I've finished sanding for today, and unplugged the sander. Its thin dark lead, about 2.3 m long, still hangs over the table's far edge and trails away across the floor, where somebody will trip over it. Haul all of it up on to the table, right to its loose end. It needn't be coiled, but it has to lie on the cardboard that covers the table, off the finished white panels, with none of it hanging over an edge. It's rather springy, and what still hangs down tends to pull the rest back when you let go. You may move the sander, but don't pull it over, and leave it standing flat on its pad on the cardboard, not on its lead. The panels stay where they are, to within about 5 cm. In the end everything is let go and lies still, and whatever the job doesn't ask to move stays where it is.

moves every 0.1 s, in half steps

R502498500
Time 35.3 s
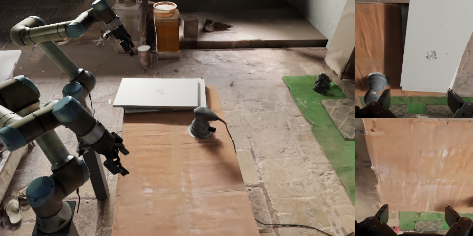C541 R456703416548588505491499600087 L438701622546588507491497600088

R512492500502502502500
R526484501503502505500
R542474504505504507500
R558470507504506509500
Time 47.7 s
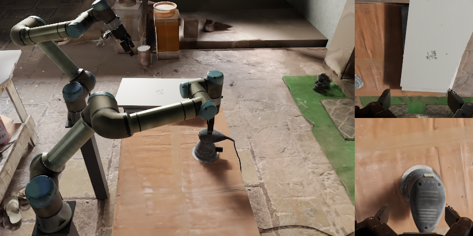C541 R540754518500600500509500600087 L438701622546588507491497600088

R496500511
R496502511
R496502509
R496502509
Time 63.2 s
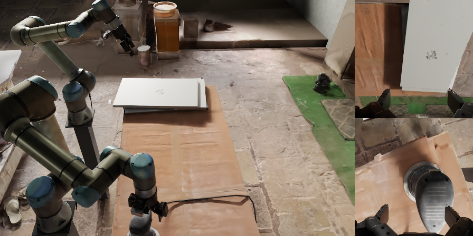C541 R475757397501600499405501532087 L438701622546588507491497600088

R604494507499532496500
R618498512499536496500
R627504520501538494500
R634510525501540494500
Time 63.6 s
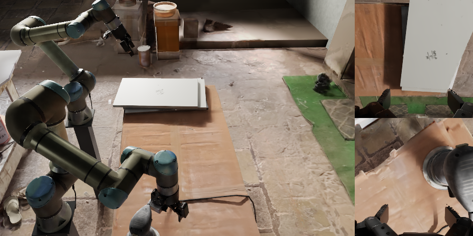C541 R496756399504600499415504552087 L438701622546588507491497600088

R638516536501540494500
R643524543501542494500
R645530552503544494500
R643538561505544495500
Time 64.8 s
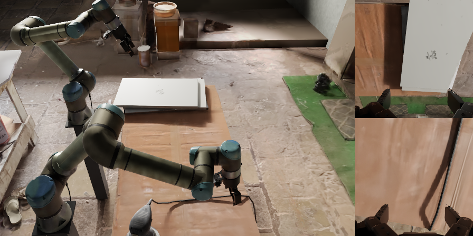C541 R561780436513599500476503597087 L438701622546588507491497600088

R561556578505526497500
R550548568505522497500
R538542558505518497500
R526532544504514499500
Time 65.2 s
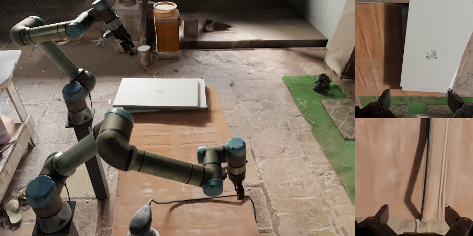C541 R570788447515599501490500599087 L438701622546588507491497600088

R515522527502508500500
R508510514
R503504507
R499504504
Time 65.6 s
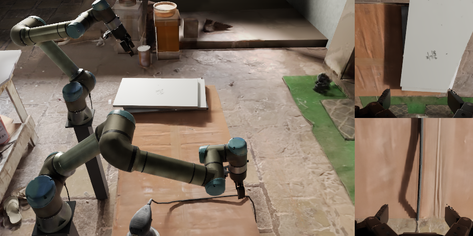C541 R571789449515599501492500600087 L438701622546588507491497600088

R499504504
R499504504
R500504502
hold
hold
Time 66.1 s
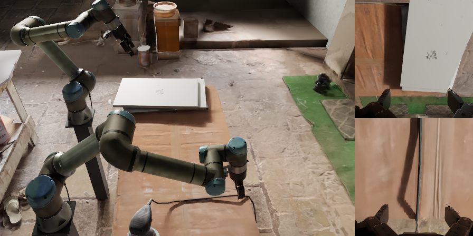C541 R571790450515599501492500600087 L438701622546588507491497600088

hold
hold
R502512502500500500466
R503522505500500500466
R503532507500500500467
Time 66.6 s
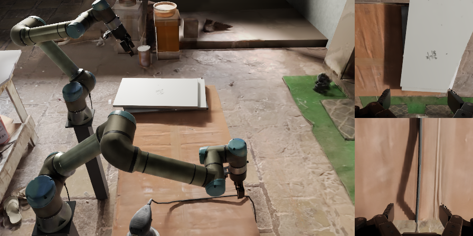C541 R572792450515599501492500600065 L438701622546588507491497600088

R503530507500498500481
R501528506
R501524504
R502524502
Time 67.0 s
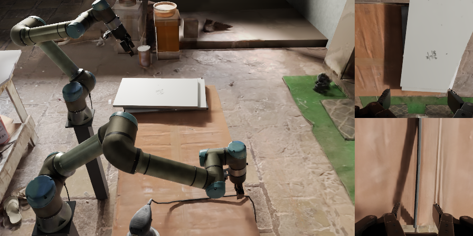C541 R572797451515599501492500600053 L438701622546588507491497600088

R500522502
R500522502
R500518502
R500518502
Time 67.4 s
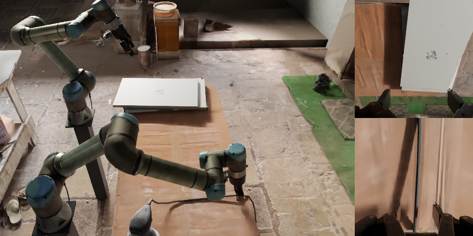C541 R572800451515599501491500600053 L438701622546588507491497600088

R500514502
R500514502
R500512500
R500510500
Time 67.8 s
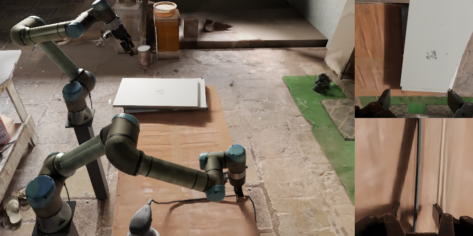C541 R573802451515599501491500600053 L438701622546588507491497600088

R500506500500500500460
R498504500500500500460
R498502500500500500460
R498502500500500500461
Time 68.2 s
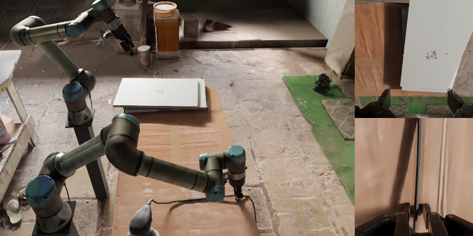C541 R572803451515599501491500600018 L438701622546588507491497600088

R500498500500500500476
R500498500500500500487
R500498500500500500493
R500498500500500500493
R502498500500500500493
hold
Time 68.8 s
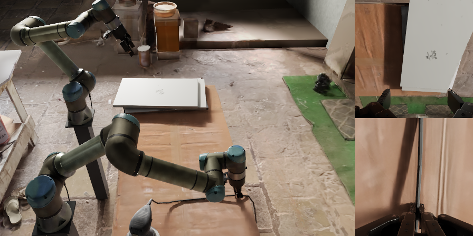C541 R572803451515599501491500600006 L438701622546588507491497600088

hold
hold
hold
R496490499
R492478499
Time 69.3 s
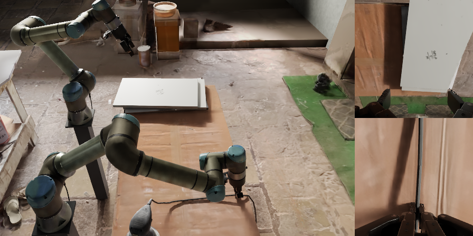C541 R572802451515599501491500600006 L438701622546588507491497600088

R490474500
R494482499
R496494499
hold
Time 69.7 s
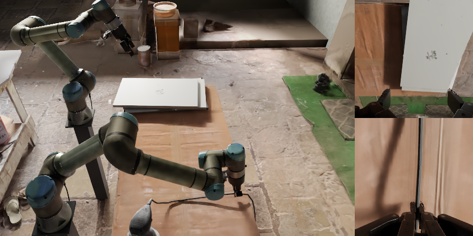C541 R571800451515599501491500600006 L438701622546588507491497600088

R500496498
R502496498
R502496498
R500496500
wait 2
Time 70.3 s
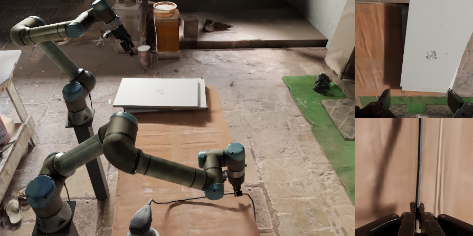C541 R571799451515599501491500600006 L438701622546588507491497600088

hold
hold
R496500501
R487498506502498500493
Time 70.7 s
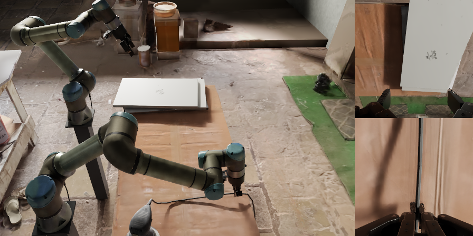C541 R571800451515599501491500600006 L438701622546588507491497600088

R471492513504496499493
R453488522506492499493
R434486528508490500493
R418484536510488500493
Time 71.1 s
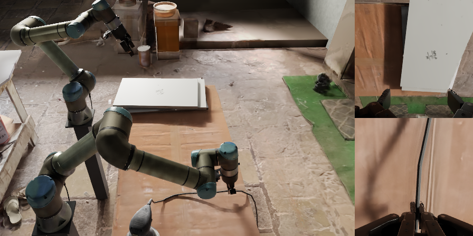C541 R562798455515599506487496599006 L438701622546588507491497600088

R399482542512486500493
R383482547512486500493
R366484550512484500493
R352486554514484499493
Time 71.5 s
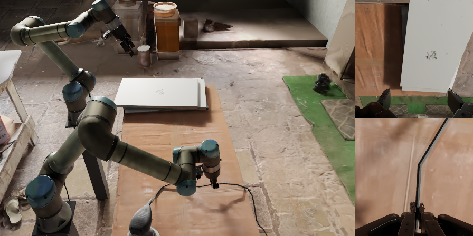C541 R540795463514598515478488597006 L438701622546588507491497600088

R337486553516482499493
R327490555517482497493
R317494553515480497493
R311498554515482497493
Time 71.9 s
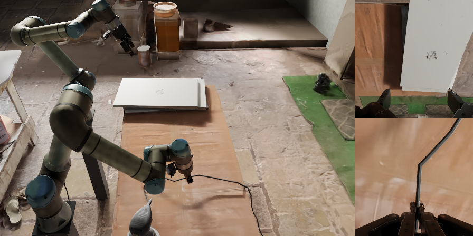C541 R509793472514596526467480592006 L438701622546588507491497600088

R310500550515482497493
R310504550517482497493
R314510547515482497493
R323512542515484497493
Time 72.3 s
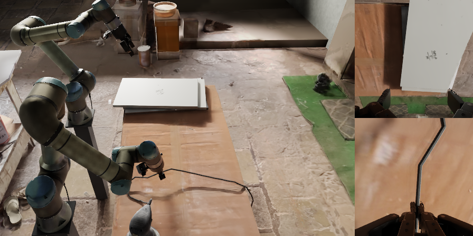C541 R475794481512592537457472586006 L438701622546588507491497600088

R336512537513488496493
R351512533511488498494
R373512527509490498494
R396512523509490498494
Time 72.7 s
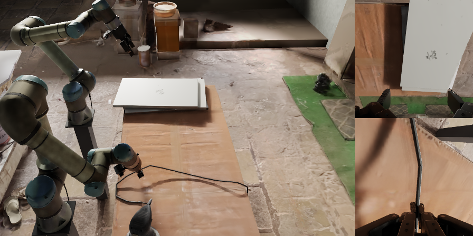C541 R449796486511589543450467580006 L438701622546588507491497600088

R422510516507494497494
R453506510
R479502504
R493500503
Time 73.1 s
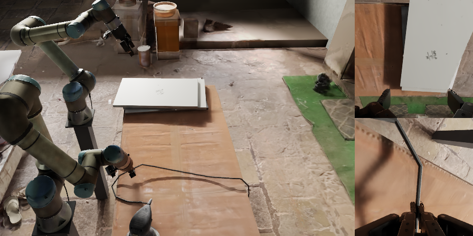C541 R441797488511588545448466579006 L438701622546588507491497600088

hold
hold
hold
hold
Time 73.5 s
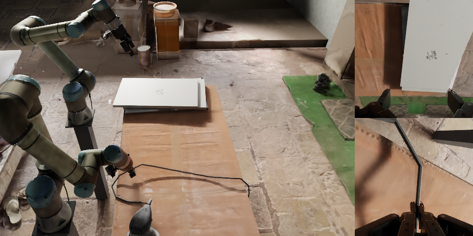C541 R441797488511588545448466579006 L438701622546588507491497600088

hold
hold
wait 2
L507498497
L522492490
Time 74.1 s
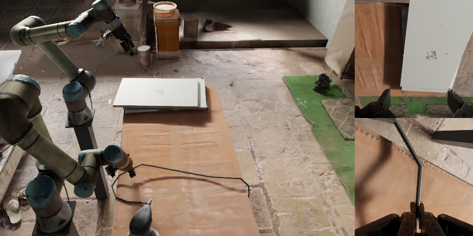C541 R441797488511588545448466579006 L439701622546588507492497600088

L549482477500504500500
L578474464500506498500
L605468448500508498500
L629468432498510498500
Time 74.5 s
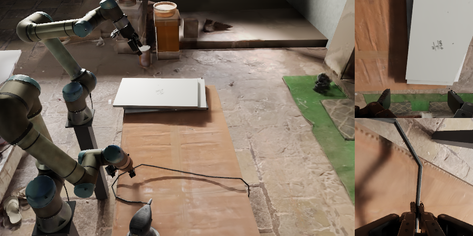C541 R441797488511588545448466579006 L453697615547588505495497600088

L652472416498512498500
L671480400498512498500
L687492380500514498500
L698508364498514498500
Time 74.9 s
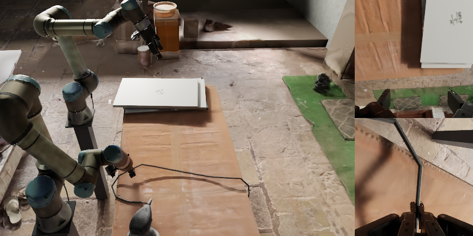C541 R441797488511588545448466579006 L485694596549587501503498600088

L706528347498516498500
L709550329498516498500
L706574315498516498500
L698598303499516496500
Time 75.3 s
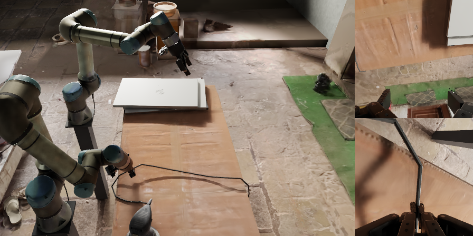C541 R441797488511588545448466579006 L522703566550586495513499599088

L682618298499516496500
L665640291498516498500
L646656293498516498500
L625672298498516498500
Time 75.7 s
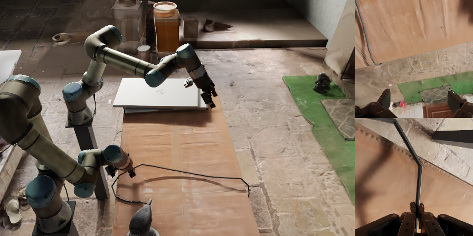C541 R441797488511588545448466579006 L551728529551585489523499597088

L601682305500516498500
L579684317500514498500
L560680332498512498500
L542674353498512498500
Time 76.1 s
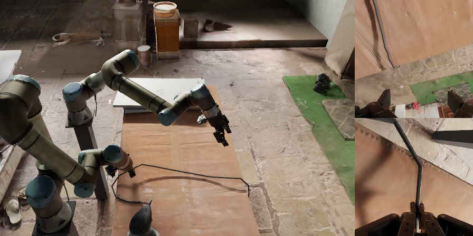C541 R441797488511588545448466579006 L565760496551584484531499595088

L526658373498510500500
L514640395500510500500
L506616414498508500500
L501588439500506498500
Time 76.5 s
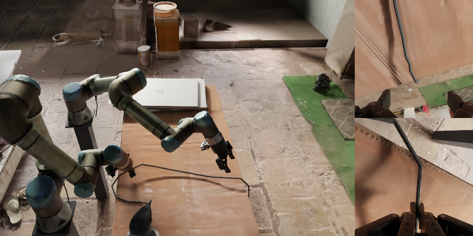C541 R441797488511588545448466579006 L568784478550584480536500593088

L499554463
L501524484
L501506496
hold
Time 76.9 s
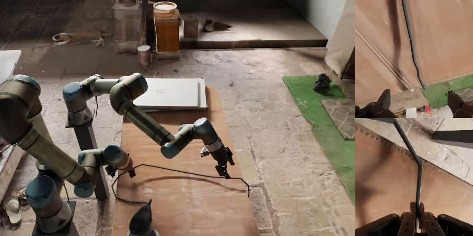C541 R441797488511588545448466579006 L568789475551584480537499593088

hold
hold
hold
L504512499500500500467
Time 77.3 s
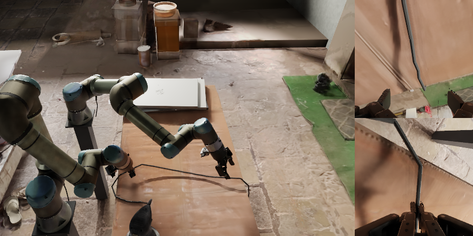C541 R441797488511588545448466579006 L568789475551584480537499593087

L508524500500500500467
L512532500500502500468
L512532502500502500484
L512528502
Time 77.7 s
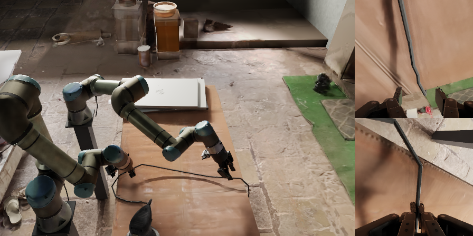C541 R441797488511588545448466579006 L570794475551584480538499593055

L508526501
L508524501
L506522501
L506520499
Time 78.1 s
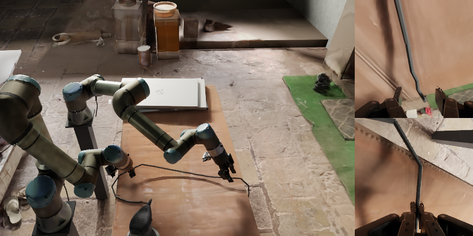C541 R441797488511588545448466579006 L571798475551584480538499593055

L504518499
L504518499
L504516501
L504514501
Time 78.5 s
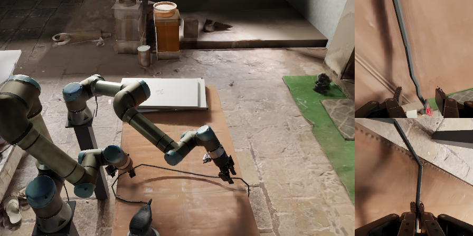C541 R441797488511588545448466579006 L571800475551584480538499593055

L504512501
L502512500
L502508500500500502460
L502504500500500502460
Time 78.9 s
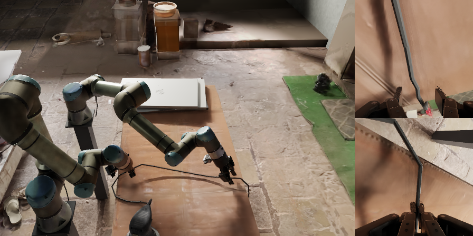C541 R441797488511588545448466579006 L572802474550584480538500593046

L502504502500500502460
L500504502500500500463
L500504502500500500478
L500500500500500500487
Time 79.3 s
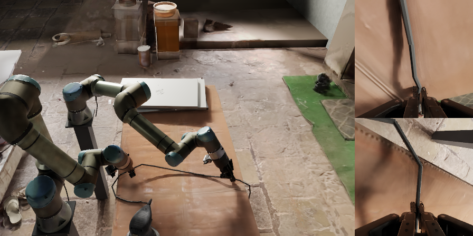C541 R441797488511588545448466579006 L572803475550584480538500593006

L500496500500500500495
L500498500500500500495
L500500500500500500495
hold
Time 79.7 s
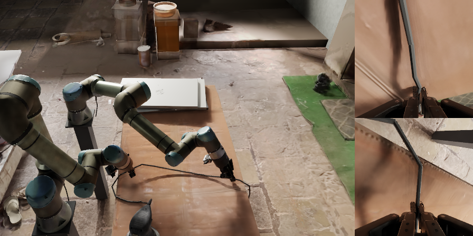C541 R441797488511588545448466579006 L572802475550584480538500593006

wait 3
L496488499
L492476499
L490472498
L494482499
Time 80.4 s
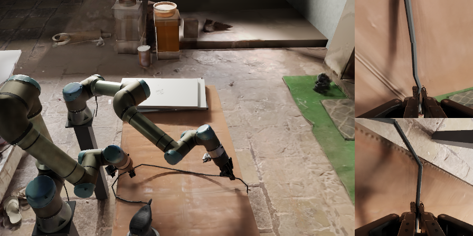C541 R441797488511588545448466579006 L571799475550584480538500593006

L498494500
hold
hold
hold
hold
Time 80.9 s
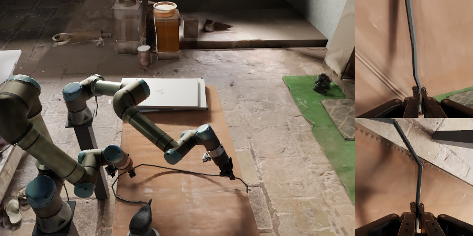C541 R441797488511588545448466579006 L571799475550584480538500593006

R500500500500500500540
R500500500500500500540
R499490494500500500540
R498478489500500500535
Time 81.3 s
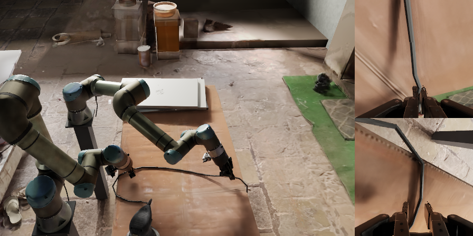C541 R440797488510589545448466579034 L571799475550584480538500593006

R499468484500500500523
R501468486500500500512
R499468484
R499468484
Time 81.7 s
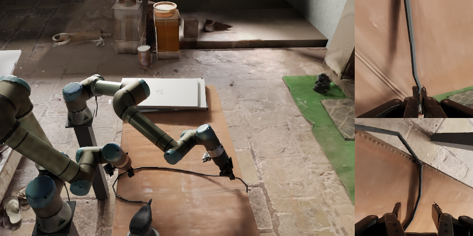C541 R439791485510589545448466579051 L571799475550584480538500593006

R499468484
R501470486
R499468486
R501468484
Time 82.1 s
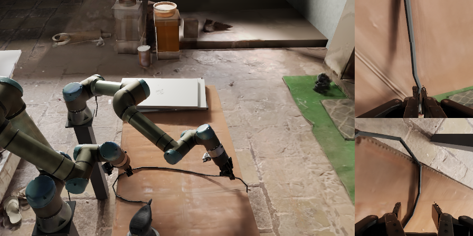C541 R439786482510589545448466579051 L571799475550584480538500593006

R499466484
R501468484
R499468484
R499468484
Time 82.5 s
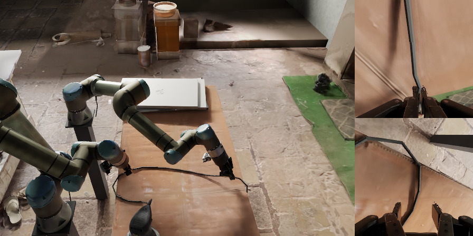C541 R438781479510589545448466579051 L571799475550584480538500593006

R499468486
R499468486
R502480490
R501488494
